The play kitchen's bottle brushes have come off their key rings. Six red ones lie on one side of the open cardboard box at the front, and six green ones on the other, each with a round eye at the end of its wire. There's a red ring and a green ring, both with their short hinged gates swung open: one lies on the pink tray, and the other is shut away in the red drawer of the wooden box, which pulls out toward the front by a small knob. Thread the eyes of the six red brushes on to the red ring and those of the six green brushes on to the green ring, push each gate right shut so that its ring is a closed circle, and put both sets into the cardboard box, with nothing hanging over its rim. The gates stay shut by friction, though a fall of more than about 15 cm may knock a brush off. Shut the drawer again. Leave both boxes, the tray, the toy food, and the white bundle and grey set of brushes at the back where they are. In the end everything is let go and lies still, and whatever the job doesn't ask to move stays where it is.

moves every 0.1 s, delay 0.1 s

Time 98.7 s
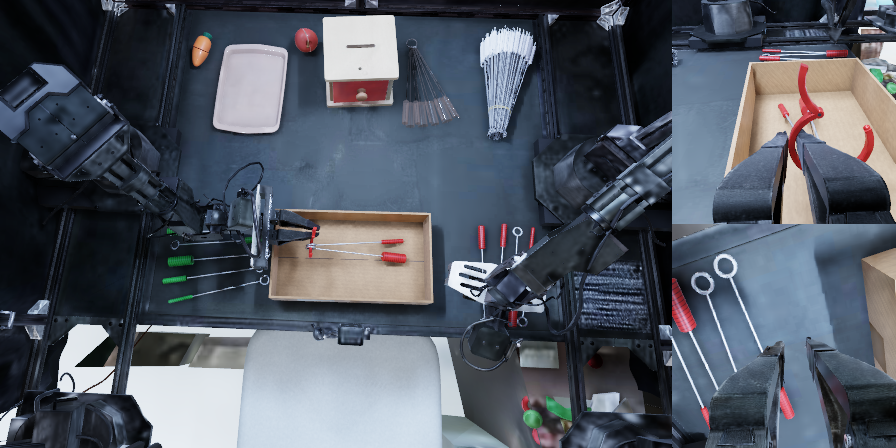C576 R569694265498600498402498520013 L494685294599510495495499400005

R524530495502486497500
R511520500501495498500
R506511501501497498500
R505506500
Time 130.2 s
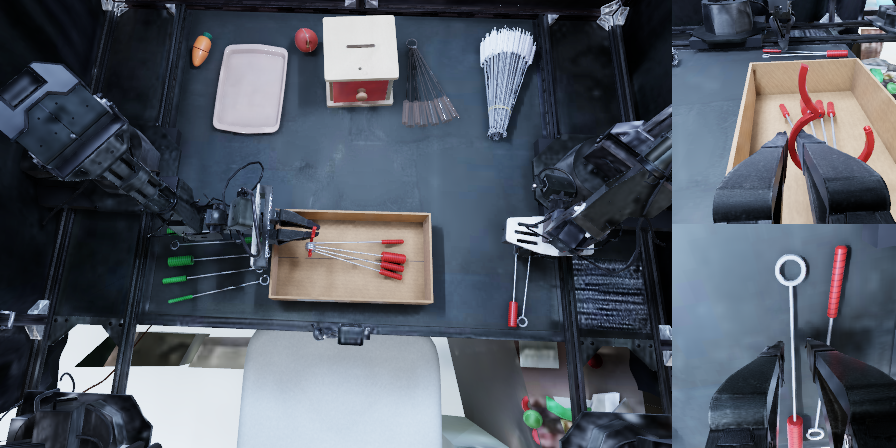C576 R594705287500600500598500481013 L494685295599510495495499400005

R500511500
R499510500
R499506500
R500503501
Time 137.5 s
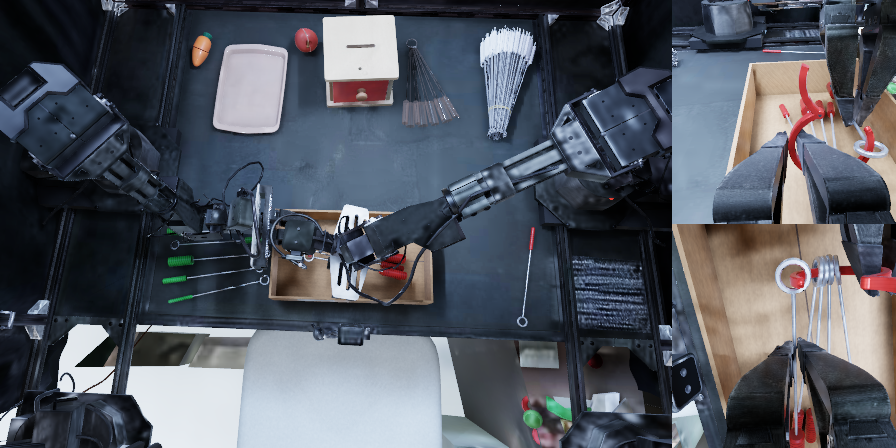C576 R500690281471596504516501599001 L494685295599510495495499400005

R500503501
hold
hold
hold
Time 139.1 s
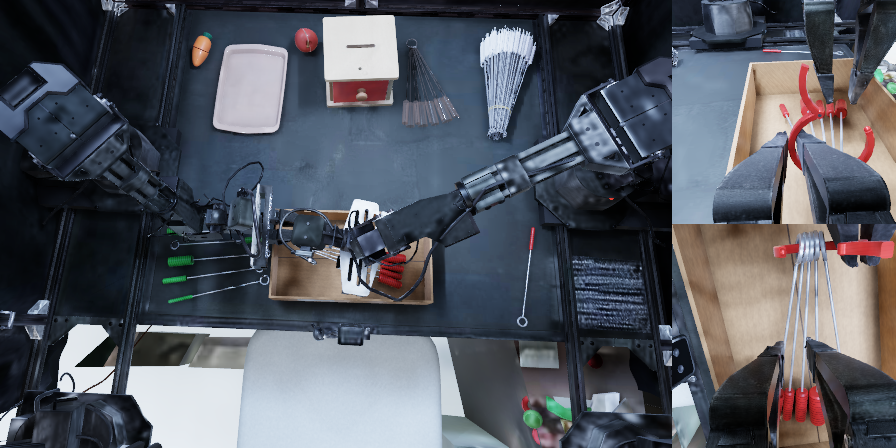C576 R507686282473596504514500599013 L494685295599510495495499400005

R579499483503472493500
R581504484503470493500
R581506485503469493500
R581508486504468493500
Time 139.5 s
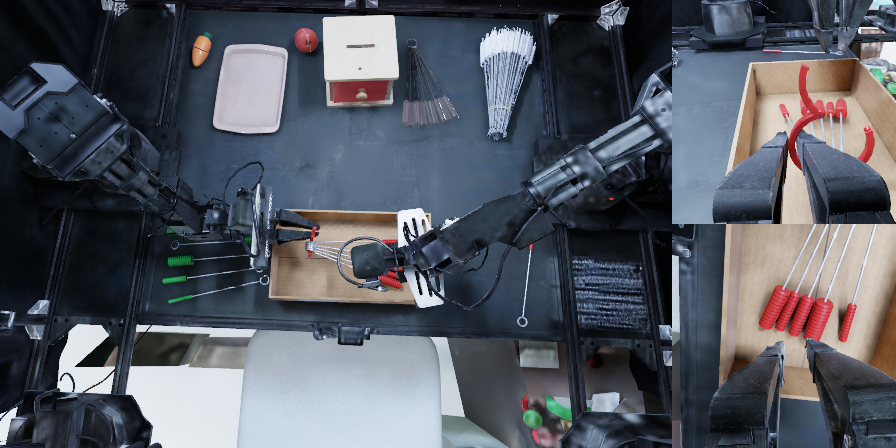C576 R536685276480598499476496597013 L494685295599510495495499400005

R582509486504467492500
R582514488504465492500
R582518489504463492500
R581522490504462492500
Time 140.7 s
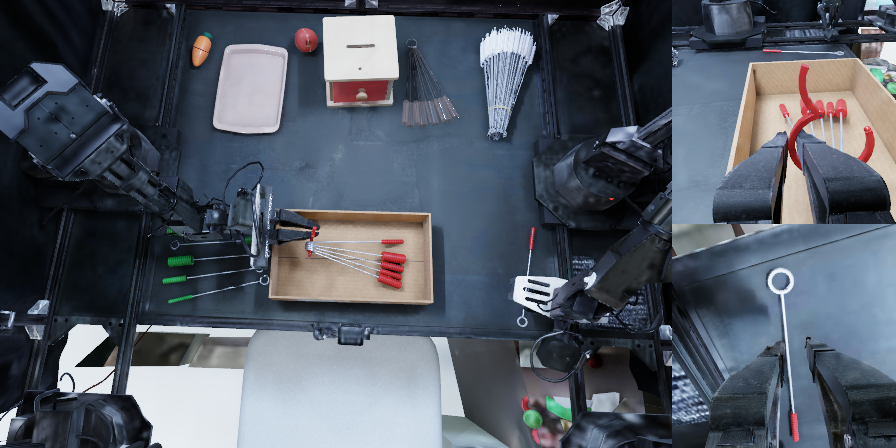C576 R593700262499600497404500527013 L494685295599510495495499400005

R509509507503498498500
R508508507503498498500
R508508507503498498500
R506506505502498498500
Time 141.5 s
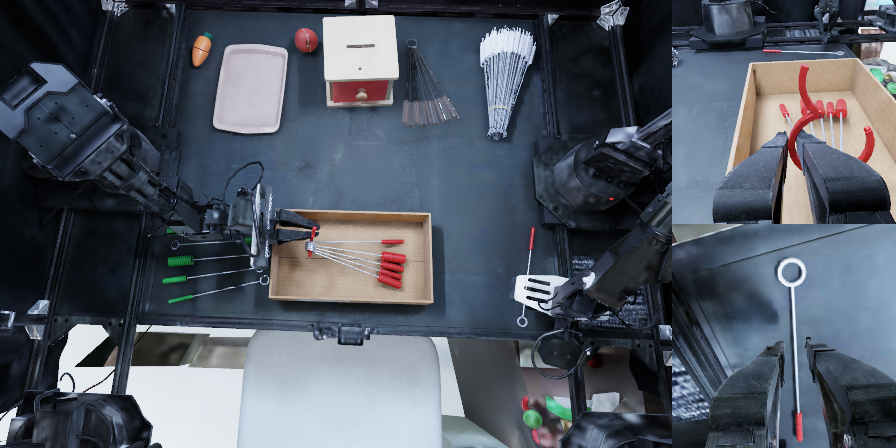C576 R595702263501600499403501525013 L494685295599510495495499400005

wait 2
R500504503500498500500
R499508506500496500500
R499510505
R498510503
R498510502
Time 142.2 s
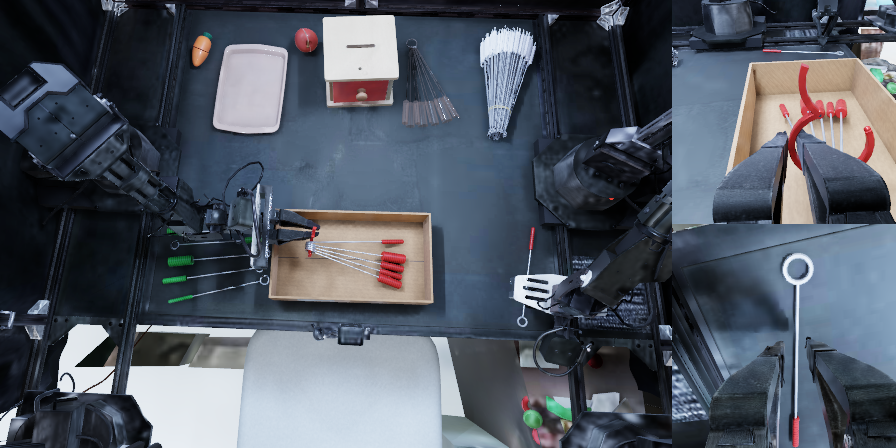C576 R596705265501600499402501521013 L494685295599510495495499400005

R497510501
R498510501
R498509501
R498505502
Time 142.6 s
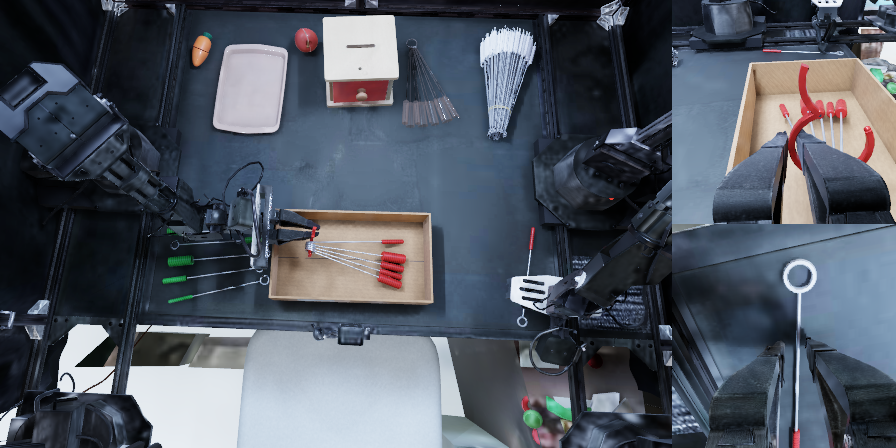C576 R596708264501600499402501520013 L494685295599510495495499400005

R498502502
R497501502
R497501502
R497501502
R497501502
R497501502
R497501502
R497501502500502500487
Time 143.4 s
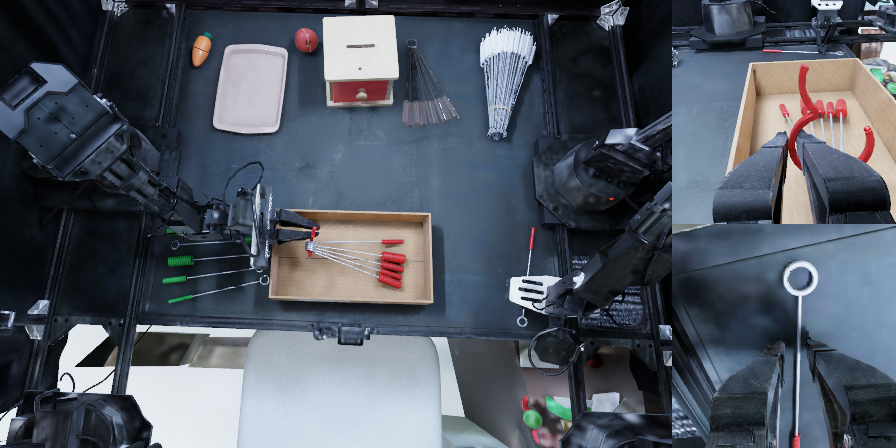C576 R596709264501600499402501520013 L494685295599510495495499400005

R497501502500502500487
R498501502
R498501502
R498501502
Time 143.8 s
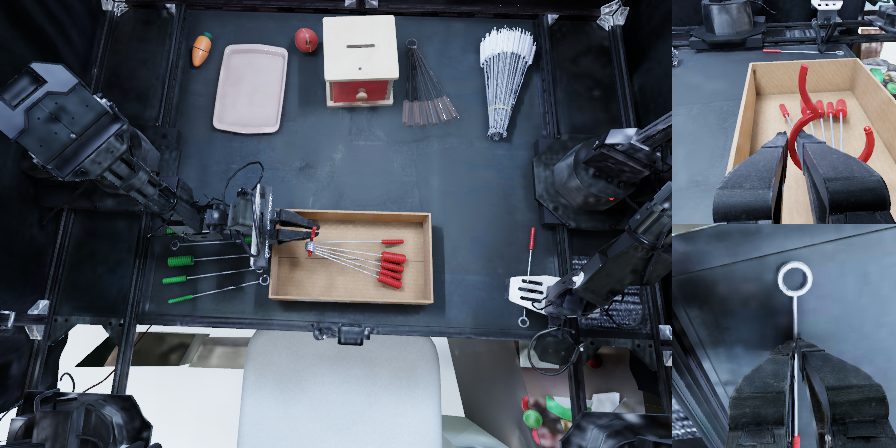C576 R596709264501600499402501521000 L494685295599510495495499400005

R498501502
R494486502
R491472503499501501500
R480454501497505502500
R471443498495508503500
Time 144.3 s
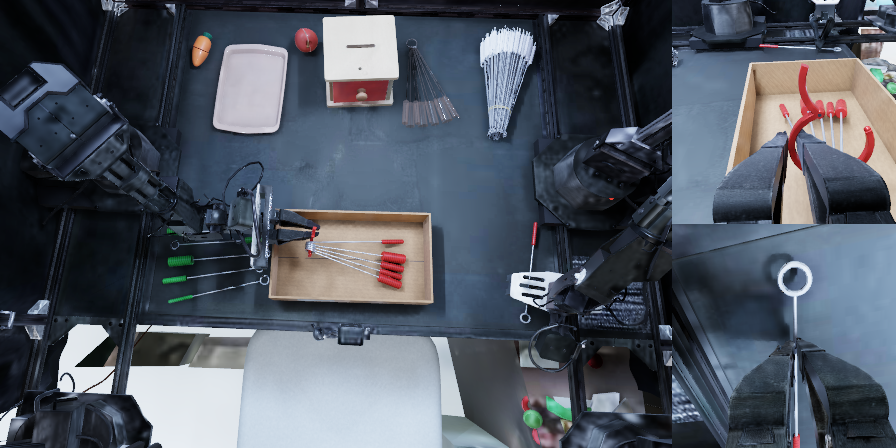C576 R595704266502600500402502522000 L494685295599510495495499400005

R452448501495522505500
R436456503495535506500
R424466506496544508500
R419472506496546509500
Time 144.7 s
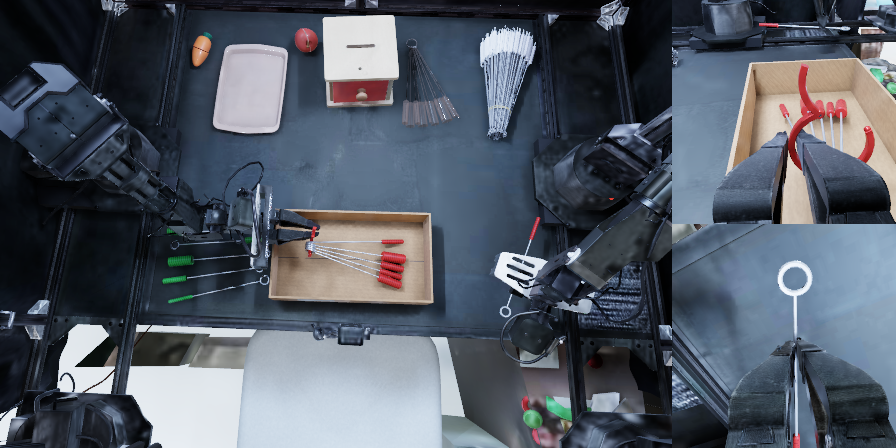C576 R579689268497600497413499549000 L494685295599510495495499400005

R418477507496543508500
R417478508496542509500
R416477509496540509500
R417477509496539509500
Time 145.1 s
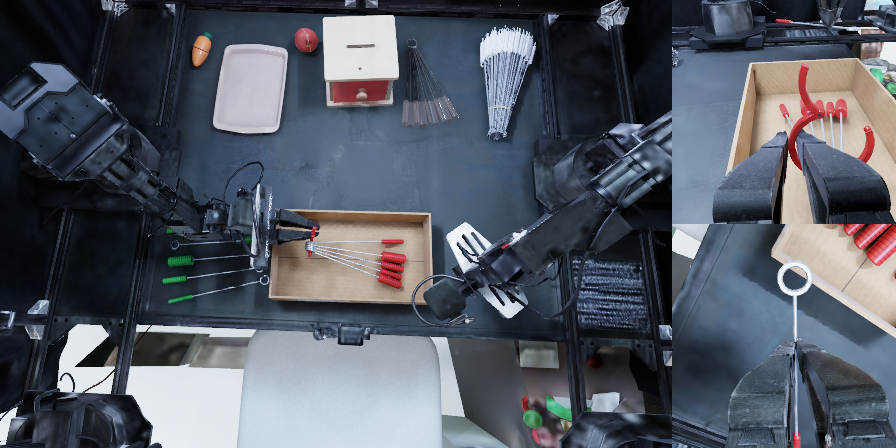C576 R553683272487599498452495587000 L494685295599510495495499400005

R417476509496537510500
R417475510496536510500
R420475510495534510500
R423475511495532511500
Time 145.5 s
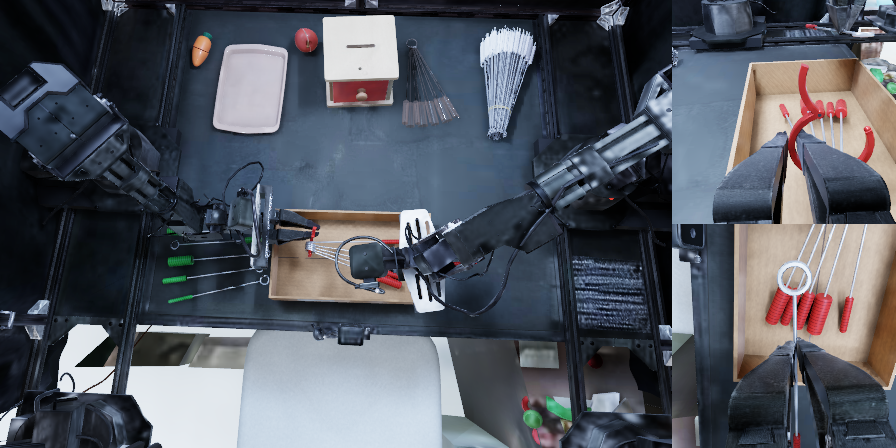C576 R522677277478597503501497600000 L494685295599510495495499400005

R440483509496523509500
R457490507498515507500
R472495504499508505500
R480498503499504505500
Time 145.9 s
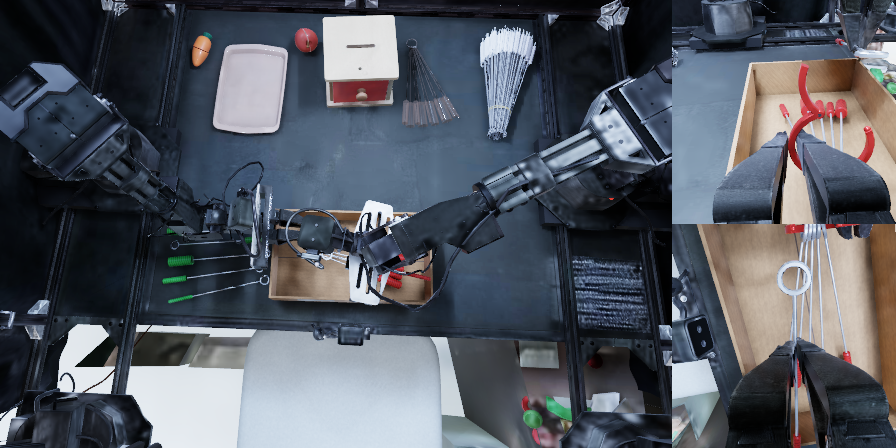C576 R508677279473596506521499598000 L494685295599510495495499400005

R484501503499503504500
R485502503498503504500
R486502503499502504500
R487502503499502504500
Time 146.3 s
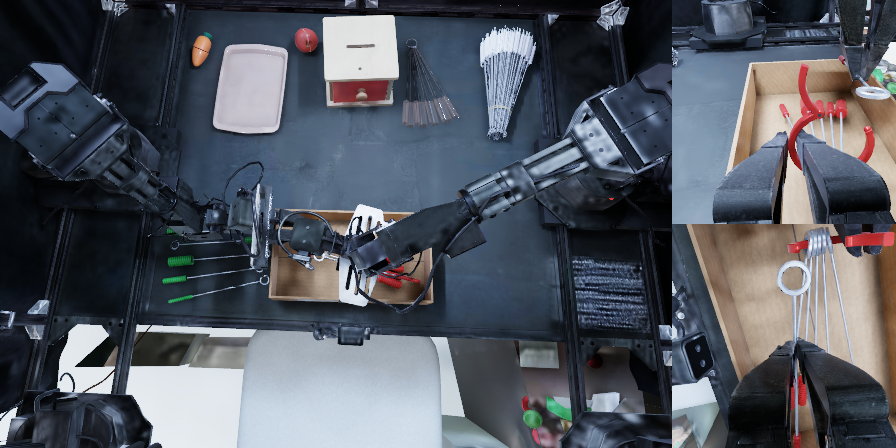C576 R505682279473596507523500597000 L494685295599510495495499400005

R490497503499502504500
R492493503499502503500
R494490504499502503500
R494490504499502503500
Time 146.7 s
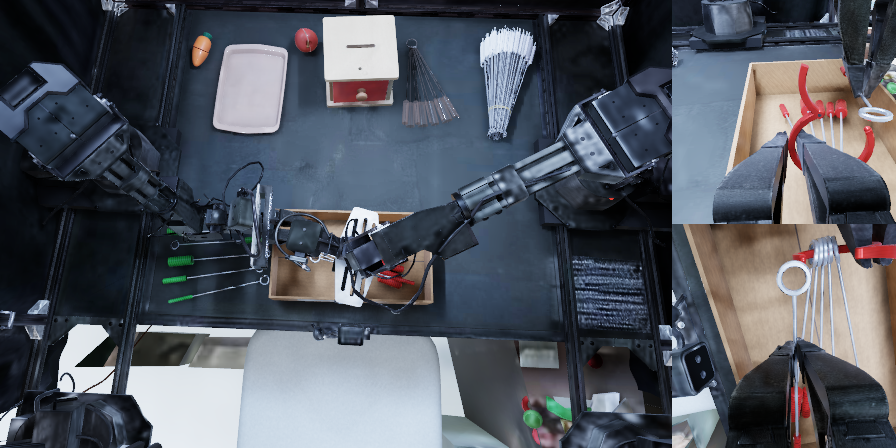C576 R503685279472596506523500597000 L494685295599510495495499400005

R494489504499502503500
R495489503499502503500
R495489503
R496490502
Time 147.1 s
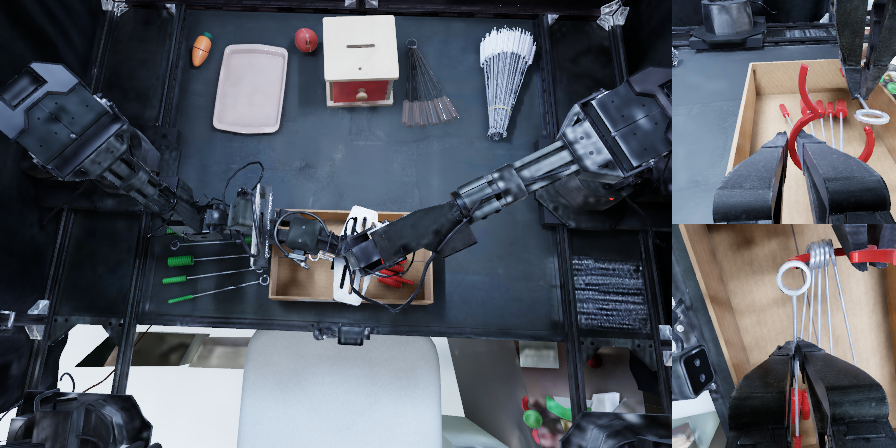C576 R503685280472596507524500597000 L494685295599510495495499400005

R497490500
R498491499
R498493499
R498496499
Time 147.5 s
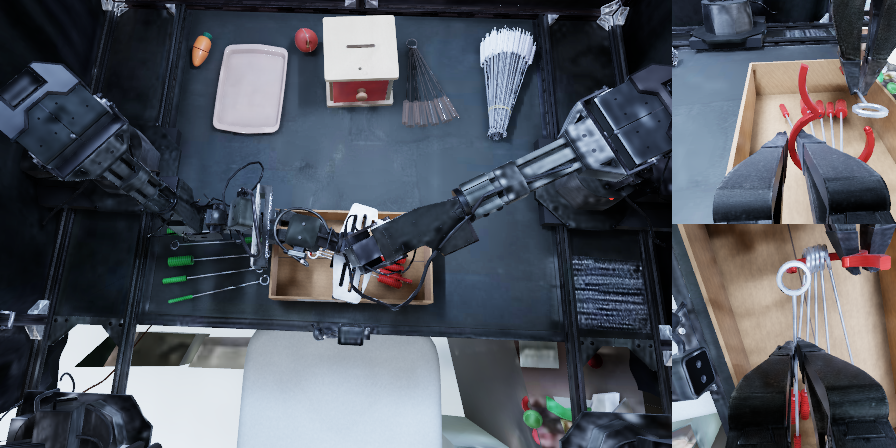C576 R502683280471595506525501597000 L494685295599510495495499400005

R499498499
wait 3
R499501501
R499502502500501500500
R498505502
R498510502
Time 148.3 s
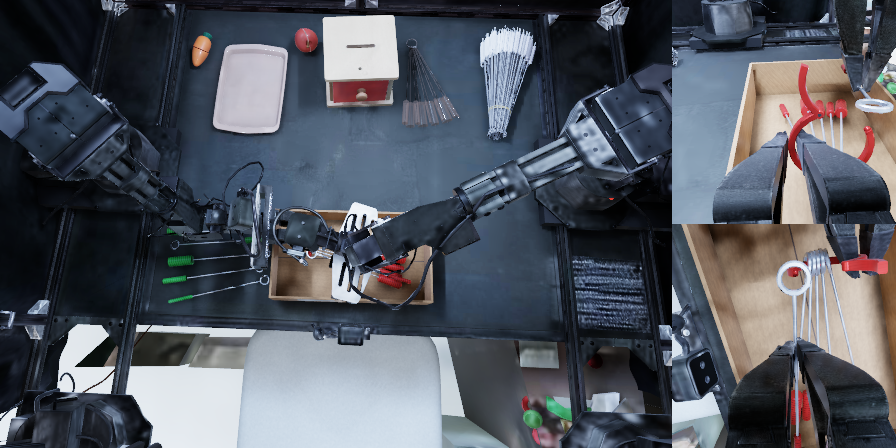C576 R501682280469595506525502597000 L494685295599510495495499400005

R498513501500501499500
R499516502
R500520502501501497500
R499523501501500497500
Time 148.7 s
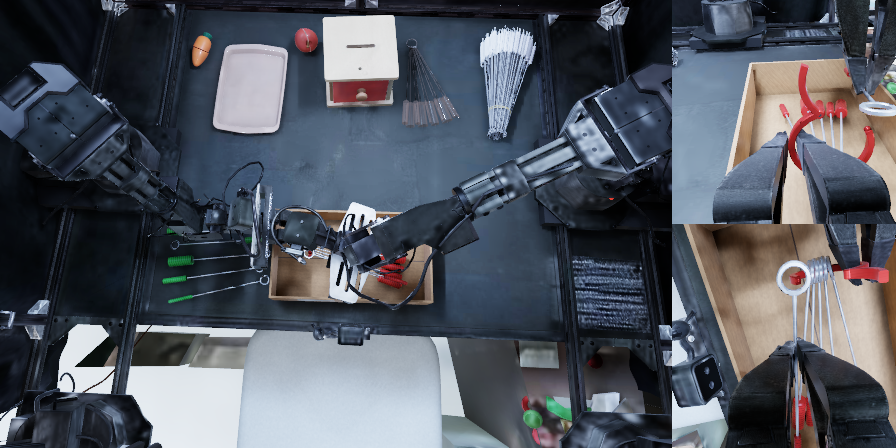C576 R500682280468595505526503597000 L494685295599510495495499400005

R499525501501500496500
R499525502501500497500
R500520502501501497500
R501517502501500497500
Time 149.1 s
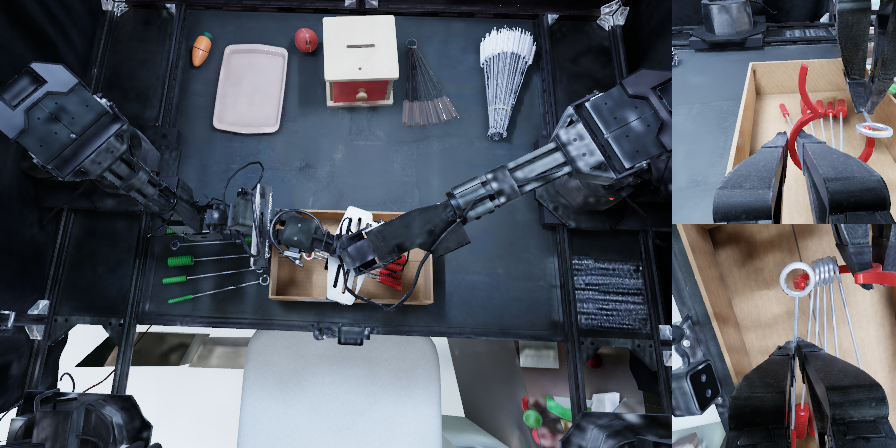C576 R499686280469595505526503596000 L494685295599510495495499400005

R501514503
R501512503
R501511502
R501511502
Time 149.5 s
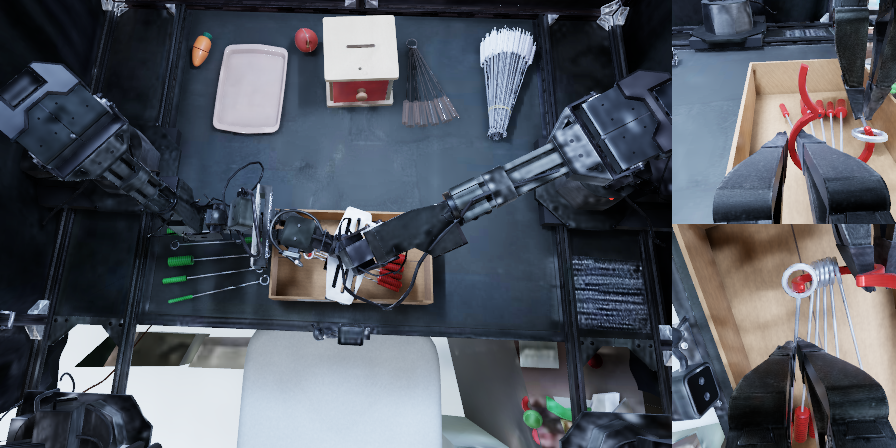C576 R499688280470595506527503596000 L494685295599510495495499400005

R501509501
R501505501
R500503500
hold
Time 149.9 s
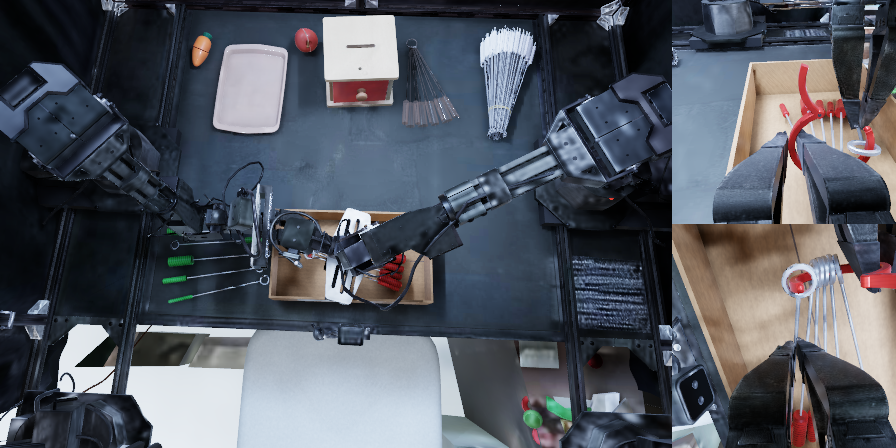C576 R500690280471596506526502596000 L494685295599510495495499400005

hold
hold
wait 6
R500499500500500500514
R500499500500500500514
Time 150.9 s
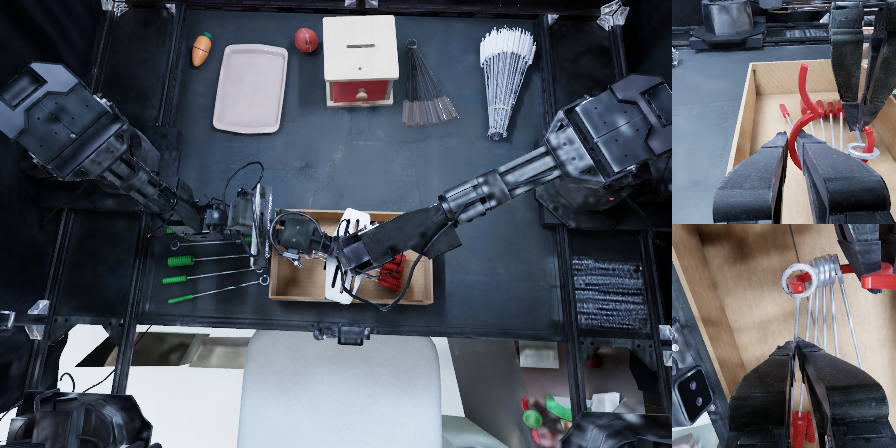C576 R500690280471596506526502596002 L494685295599510495495499400005

R500500500500500500510
hold
hold
hold
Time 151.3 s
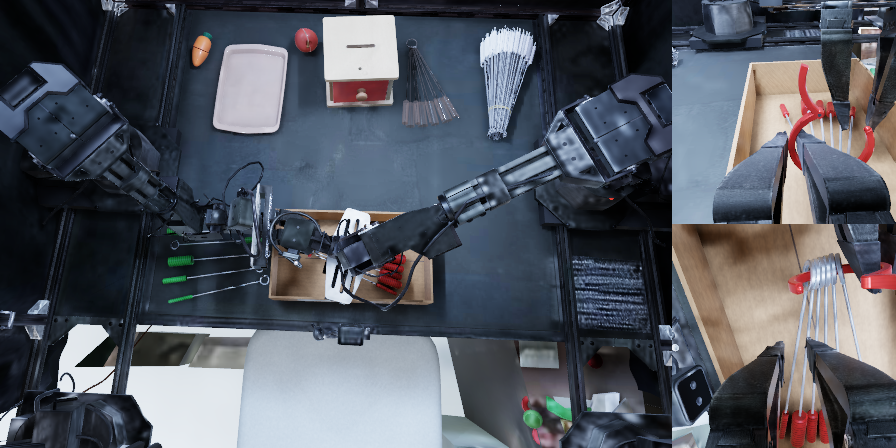C576 R500690280471596506526502596013 L494685295599510495495499400005

hold
R508488501500499502500
R514477502499498504500
R512472511495491516487
R507474516492484527487
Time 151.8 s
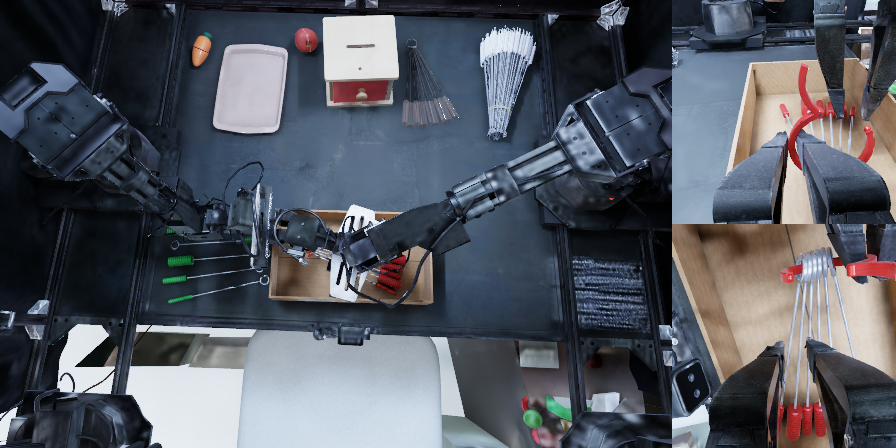C576 R502686281465594503522505597004 L494685295599510495495499400005

R499482523492480534500
R494489528493480537500
R492494529497481539500
R493495527500483540500
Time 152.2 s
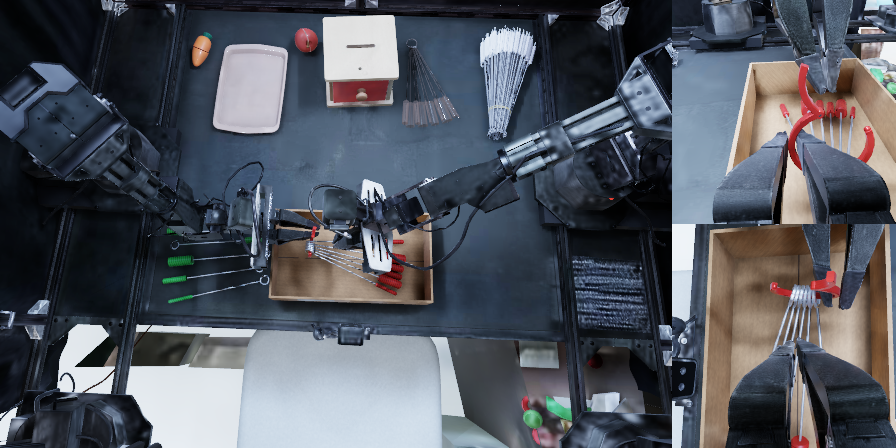C576 R499681290429569485492513599000 L494685295599510495495499400005

R486495521503487534500
R478495518503494527500
R476502512501498514500
R478506508500500505500
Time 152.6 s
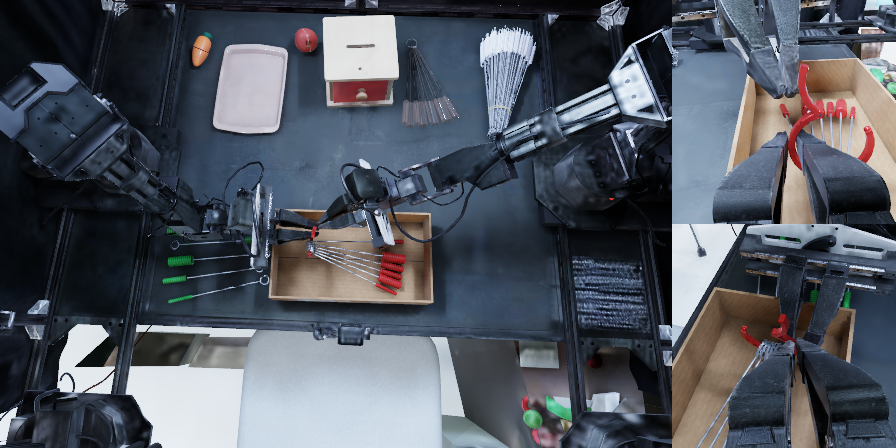C576 R493678295412543478476502597000 L494685295599510495495499400005

R485504504
R493503501
R498503501
R499503502
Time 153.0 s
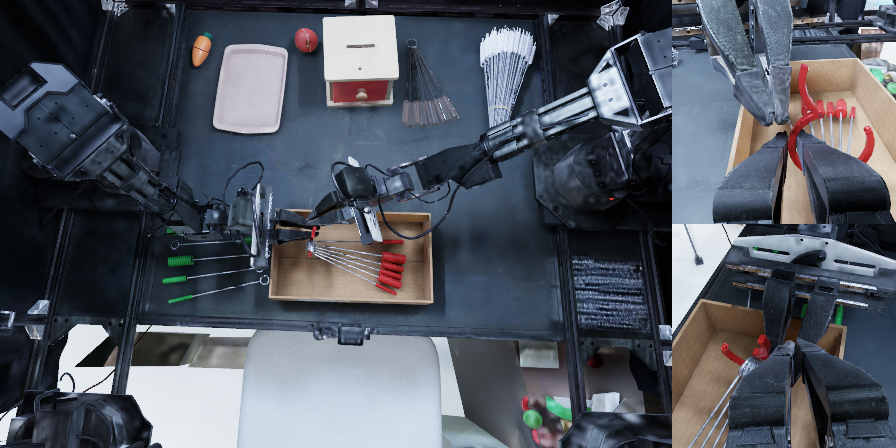C576 R489678297411540478475500597000 L494685295599510495495499400005

R499503502
R500503502
hold
hold
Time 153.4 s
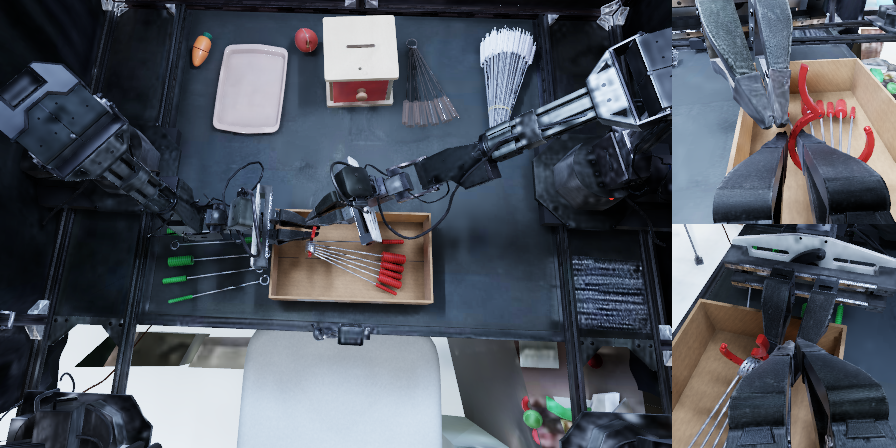C576 R489679297411540478476500597000 L494685295599510495495499400005

hold
R501496499
R502492498
R502488495
R502482493
R501480489
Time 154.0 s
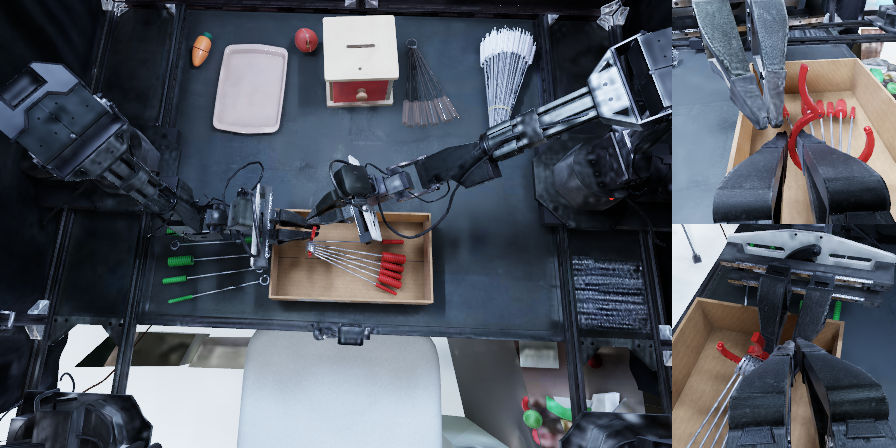C576 R489678298412542479477502597000 L494685295599510495495499400005

R501481485
R502483483
R502485482
R501486481
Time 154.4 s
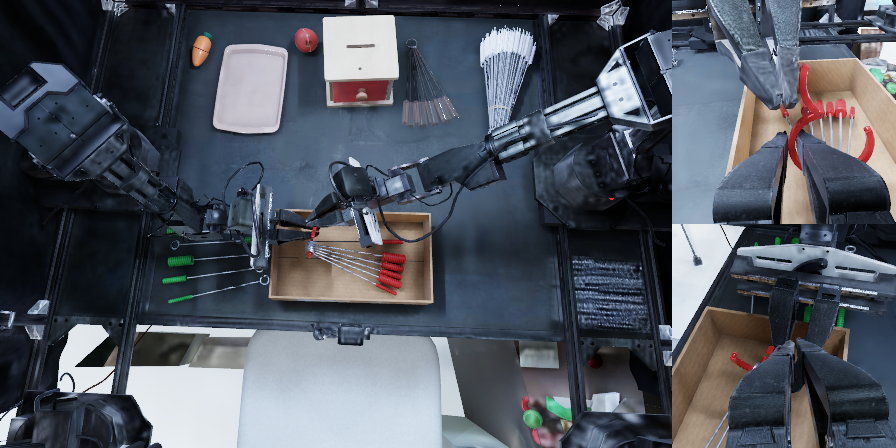C576 R489676295411542480478502598000 L494685294599510495495499400005

R501489478
R501490475500498502500
R501494475500497501500
R500498475500497501500
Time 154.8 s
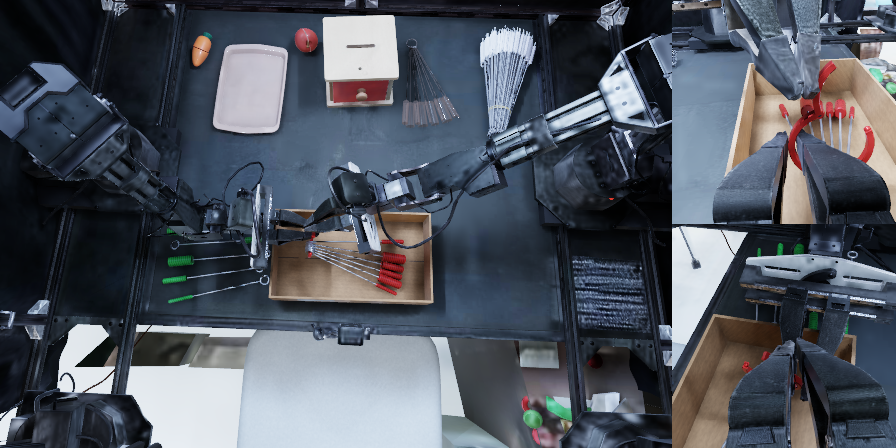C576 R488673292411541480480502598000 L494685294599510495495499400005

R501503476501497500500
R502507479501497500500
R502508482
R502508485
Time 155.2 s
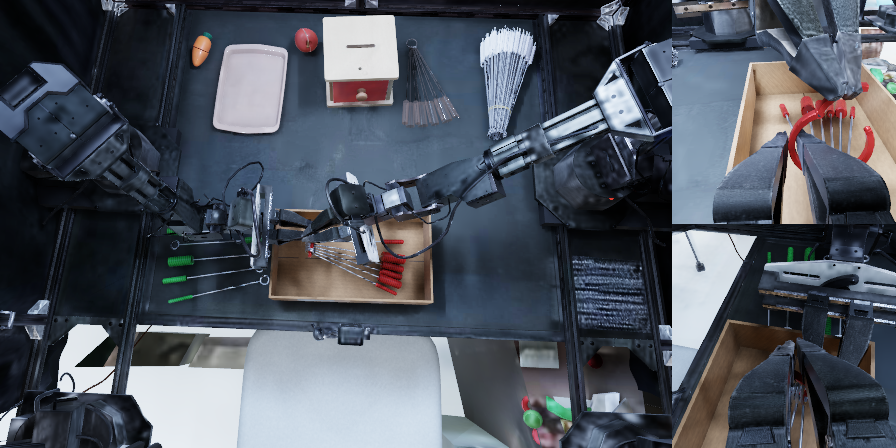C576 R487674288411540480479502598000 L494685295599510495495499400005

R501509487
R501510489
R502511490
R502510491
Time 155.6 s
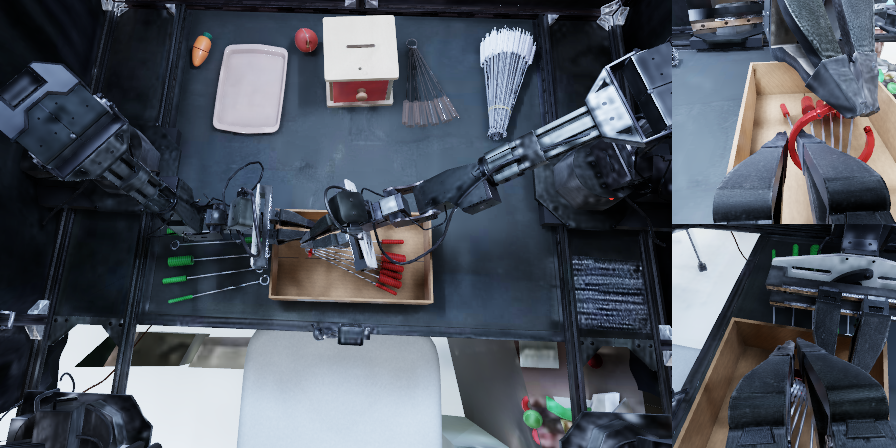C576 R486677286411540479479503598000 L494685295599510495496499400005

R502511492
R502512493
R502512495
R503511495
